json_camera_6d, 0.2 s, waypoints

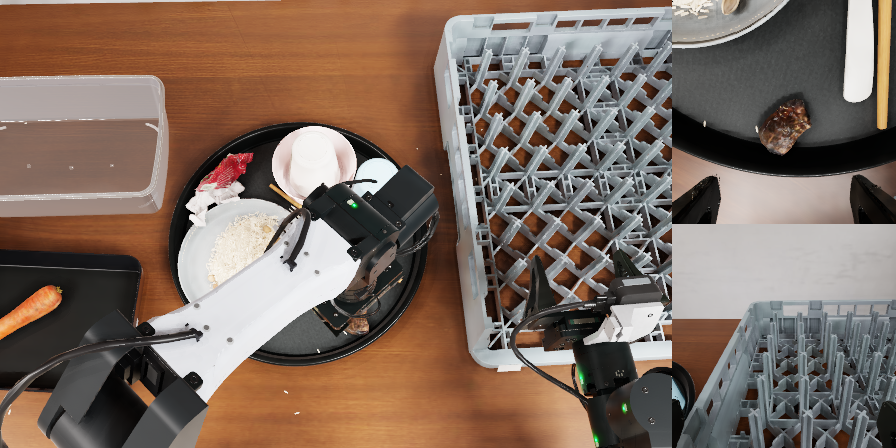R 273 45 740, -9 -91 42, 100 -7 7, 94. L 18 90 811, 2 34 94, 74 -64 22, 62. Camera 888, 0 -36 -93
{"right": {"position": [0.273, 0.045, 0.740], "rotation": [0.031, -0.420, -0.907, 0.995, -0.069, 0.066], "gripper": 0.094}, "left": {"position": [0.018, 0.090, 0.811], "rotation": [-0.671, -0.692, 0.265, 0.741, -0.636, 0.217], "gripper": 0.062}}

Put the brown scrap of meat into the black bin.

{"right": {"position": [0.273, 0.045, 0.740], "rotation": [0.031, -0.418, -0.908, 0.995, -0.069, 0.066], "gripper": 0.094}, "left": {"position": [0.022, 0.102, 0.829], "rotation": [-0.651, -0.708, 0.272, 0.759, -0.608, 0.234], "gripper": 0.063}}
